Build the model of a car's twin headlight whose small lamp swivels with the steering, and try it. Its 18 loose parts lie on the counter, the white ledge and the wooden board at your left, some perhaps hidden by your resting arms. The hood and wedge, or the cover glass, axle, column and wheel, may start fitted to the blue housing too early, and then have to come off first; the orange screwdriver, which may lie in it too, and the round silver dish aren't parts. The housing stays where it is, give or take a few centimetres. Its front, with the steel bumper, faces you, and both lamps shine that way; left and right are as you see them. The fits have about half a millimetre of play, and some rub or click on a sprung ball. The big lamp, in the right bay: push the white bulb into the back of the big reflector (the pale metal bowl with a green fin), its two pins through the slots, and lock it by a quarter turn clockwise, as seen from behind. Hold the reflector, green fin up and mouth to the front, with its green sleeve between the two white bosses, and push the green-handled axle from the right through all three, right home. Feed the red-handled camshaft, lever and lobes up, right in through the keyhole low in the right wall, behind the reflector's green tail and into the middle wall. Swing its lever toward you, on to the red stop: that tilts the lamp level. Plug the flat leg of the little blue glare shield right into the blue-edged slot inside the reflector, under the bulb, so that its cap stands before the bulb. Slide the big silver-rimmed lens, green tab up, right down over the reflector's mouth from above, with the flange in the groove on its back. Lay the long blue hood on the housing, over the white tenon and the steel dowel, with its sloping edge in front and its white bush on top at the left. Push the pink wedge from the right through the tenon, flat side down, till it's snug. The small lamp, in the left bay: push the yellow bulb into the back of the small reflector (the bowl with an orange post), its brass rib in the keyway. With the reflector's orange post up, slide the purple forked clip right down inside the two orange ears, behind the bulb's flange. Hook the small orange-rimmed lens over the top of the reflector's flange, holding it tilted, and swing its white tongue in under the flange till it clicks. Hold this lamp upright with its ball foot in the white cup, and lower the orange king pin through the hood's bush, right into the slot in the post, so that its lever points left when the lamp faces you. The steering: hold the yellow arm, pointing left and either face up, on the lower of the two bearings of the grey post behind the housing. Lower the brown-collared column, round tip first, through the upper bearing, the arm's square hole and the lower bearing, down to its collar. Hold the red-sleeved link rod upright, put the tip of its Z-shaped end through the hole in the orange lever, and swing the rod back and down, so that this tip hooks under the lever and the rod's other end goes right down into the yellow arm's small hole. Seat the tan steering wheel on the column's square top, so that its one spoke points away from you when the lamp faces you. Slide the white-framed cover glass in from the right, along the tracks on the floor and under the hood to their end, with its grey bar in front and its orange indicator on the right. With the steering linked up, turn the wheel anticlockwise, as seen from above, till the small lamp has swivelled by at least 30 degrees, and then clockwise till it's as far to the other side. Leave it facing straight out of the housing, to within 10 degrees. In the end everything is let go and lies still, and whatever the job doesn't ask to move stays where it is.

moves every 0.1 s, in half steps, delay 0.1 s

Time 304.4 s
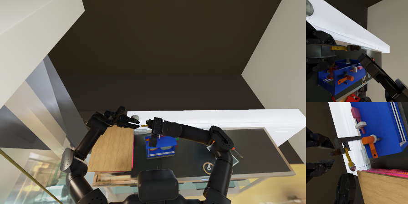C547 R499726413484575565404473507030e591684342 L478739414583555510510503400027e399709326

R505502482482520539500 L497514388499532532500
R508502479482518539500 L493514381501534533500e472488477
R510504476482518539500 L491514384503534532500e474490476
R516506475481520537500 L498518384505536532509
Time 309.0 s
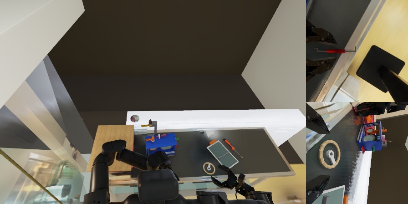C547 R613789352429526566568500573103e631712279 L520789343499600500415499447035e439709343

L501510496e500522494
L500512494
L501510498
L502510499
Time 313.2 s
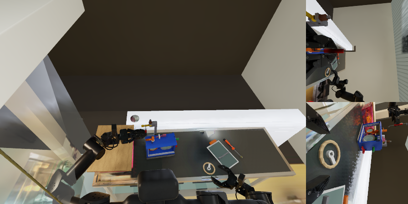C547 R613789352429526566568500573103e631712279 L492720387598501519519501402012e386723300

L502538499
L502516499
hold
hold
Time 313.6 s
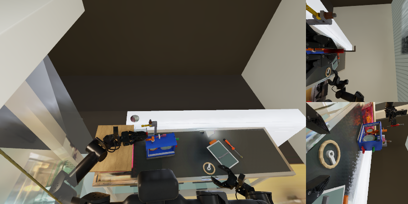C547 R613789352429526566568500573103e631712279 L493726387598500519519500402012e388727299

hold
L500500500499500502490
L498500501
L498500501
L498502501
L498504501
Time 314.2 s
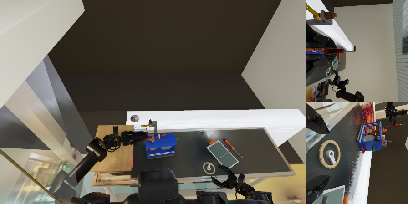C547 R613789352429526566568500573103e631712279 L493726387598501519519500402012e388726299

L500506500
L500512500
L500514500
L500512500
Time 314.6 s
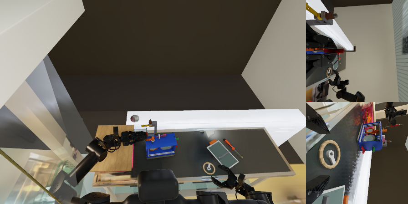C547 R613789352429526566568500573103e631712279 L493727387598501519519500402012e388727299

L499508498
L499508498
L500508500
L500508500
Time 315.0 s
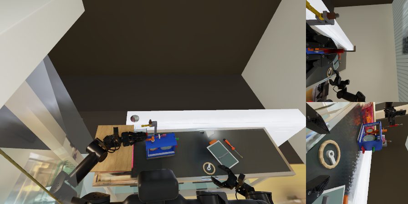C547 R613789352429526566568500573103e631712279 L493728387598501519519500402012e388727299

L499506498
L499506498499500502490
L499508498
L500510500
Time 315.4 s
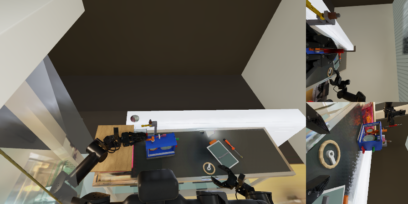C547 R613789352429526566568500573103e631712279 L493729387598501519519500402012e388727299

L500510500
L500508500
L499506498
L499504498
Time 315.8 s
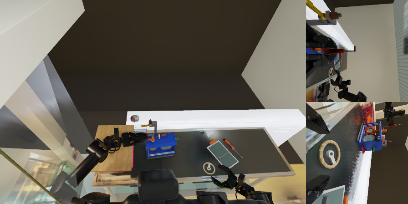C547 R613789352429526566568500573103e631712279 L493730387598502519519500402012e388728299

hold
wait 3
L500502506487500499490
L498502513476500497490
L497500518470500496490
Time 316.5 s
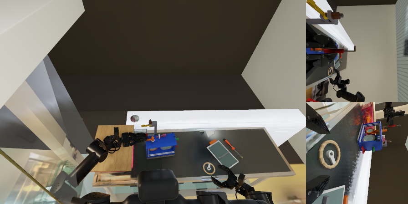C547 R613789352429526566568500573103e631712279 L493731387598502519519493402012e388727300

L497502520467500495490
L498502521467500495490
L498504523465500495490
L498504521466500497490
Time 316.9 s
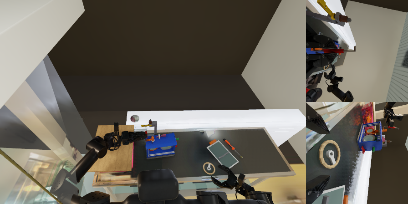C547 R613789352429526566568500573103e631712279 L492731391598502518517468407012e390726303

L498504521468498497490
L498506521467498495490
L500508521465500495490
L500508521465500495490
